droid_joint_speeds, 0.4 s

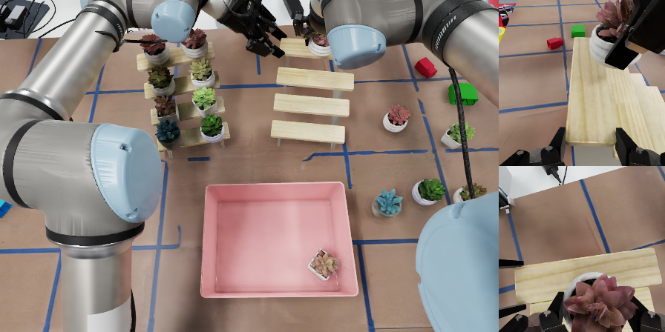R joints 98 -62 81 -128 -98 24, 733 -172 224, 34 -9 -94, -30 -95 -2, 62. L joints -99 -146 -45 -79 40 91, 778 -81 178, -12 -76 -64, -99 15 0, 51. Camera 165 -18 802, 41 3 -91, -1 -100 -4

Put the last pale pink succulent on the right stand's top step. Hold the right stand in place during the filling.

[0.02, 0.03, -0.05, 0.00, 0.00, -0.07, 0.75, 0.00, 0.00, 0.00, 0.00, 0.00, 0.00, 0.87]
